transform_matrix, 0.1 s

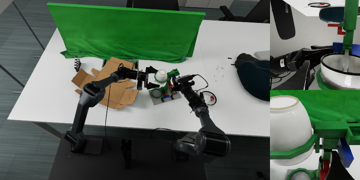R 375 -256 211, 88 31 -37, 36 -93 7, 36. L 379 -142 197, -4 -99 -11, 100 -4 1, 100. Camera -167 -20 934, 52 2 -85, 7 -100 2
right matrix: 0.319 0.356 0.879 0.375 0.196 -0.932 0.306 -0.256 0.927 0.075 -0.367 0.211; gripper: 0.036
left matrix: 0.011 0.999 -0.039 0.379 0.107 -0.040 -0.993 -0.142 -0.994 0.007 -0.107 0.197; gripper: 0.100

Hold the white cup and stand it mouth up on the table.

right matrix: 0.325 0.365 0.872 0.381 0.200 -0.928 0.314 -0.254 0.924 0.073 -0.375 0.205; gripper: 0.035
left matrix: 0.010 1.000 -0.022 0.383 0.113 -0.023 -0.993 -0.151 -0.994 0.008 -0.113 0.195
